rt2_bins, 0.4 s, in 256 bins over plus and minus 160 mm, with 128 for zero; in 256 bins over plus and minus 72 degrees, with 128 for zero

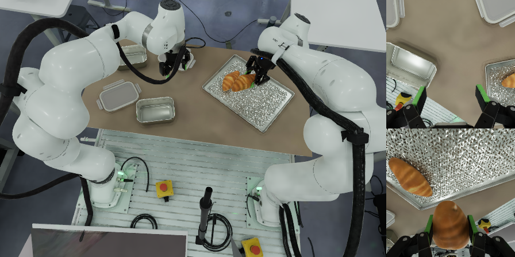R 472 -230 158, -18 33 -93, -89 -46 1, 59. L 447 111 193, -6 -1 -100, 69 -72 -3, 83. Camera -178 -18 1060, 39 2 -92, 11 -99 2

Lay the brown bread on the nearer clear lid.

0 109 212 135 128 128 99 198 122 104 142 115 139 168 0
